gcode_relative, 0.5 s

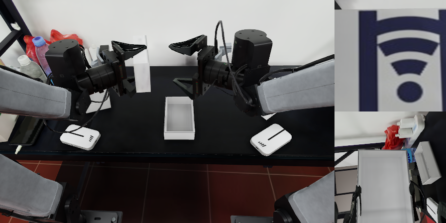R 345 1 188, 49 86 -13, -12 -8 -99, 97. L 355 92 182, 61 -79 -10, 9 -5 99, 86. Camera -94 -8 519, 65 6 -76, 4 -100 -4

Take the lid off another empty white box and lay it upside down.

T1 G91 G1 X-0.1 Y13.5 Z7.8 A0.5 B-0.9 C0.2 S98.2
T2 G91 G1 X0.9 Y-8.8 Z8.8 A-0.8 B0.2 C-0.2 S79.5
